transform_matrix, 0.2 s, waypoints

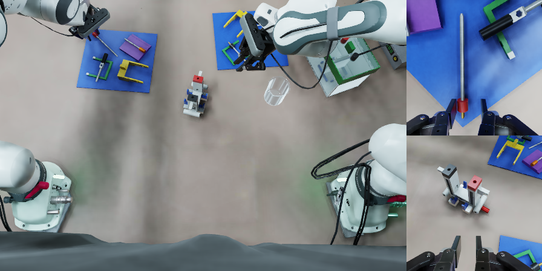R 365 -120 167, -14 51 -85, 96 27 0, 24. L 564 419 28, 1 3 -100, -72 69 1, 37. Camera -172 1 1146, 29 0 -96, 1 -100 1
right matrix: -0.232 0.962 -0.143 0.365 0.813 0.273 0.515 -0.120 0.534 0.003 -0.845 0.167; gripper: 0.024
left matrix: -0.692 -0.722 0.009 0.564 -0.721 0.692 0.030 0.419 -0.028 0.014 -1.000 0.028; gripper: 0.037

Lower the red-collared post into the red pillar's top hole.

right matrix: -0.232 0.962 -0.144 0.365 0.812 0.273 0.515 -0.120 0.535 0.003 -0.845 0.167
left matrix: -0.687 -0.726 0.022 0.575 -0.725 0.688 0.028 0.417 -0.035 0.003 -0.999 0.019
